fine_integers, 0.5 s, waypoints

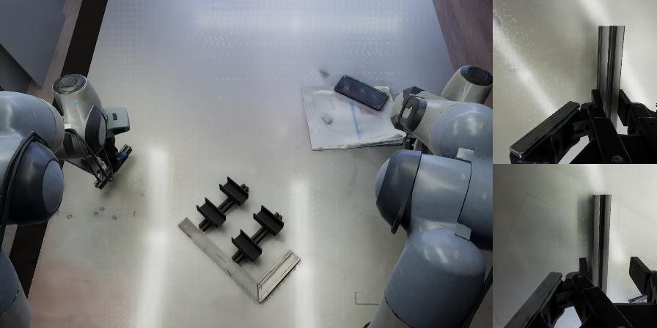R 612 -523 67, -1 0 -100, 28 96 0, 49. L 563 331 44, 1 -1 -100, 41 91 -1, 22. Camera -59 -81 1105, 52 3 -85, 6 -100 0
61210,-52273,6721,-4448,-31040,34,4906,56305,33051,4447,6596,30591,-123,2158

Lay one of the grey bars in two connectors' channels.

61273,-52186,6723,-4431,-31054,28,4969,53607,24155,11866,13030,28611,-68,37
